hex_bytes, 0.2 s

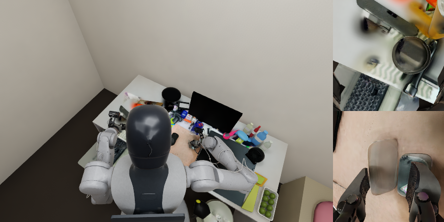R 231 1314 561, -47 81 34, 87 49 5, 47. L -309 1127 643, 9 58 81, 99 2 -13, 121. Camera 1342, 2 83 55, 100 -2 0

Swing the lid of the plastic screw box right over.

80C82B7DE8F6800873A37800800800800800800000
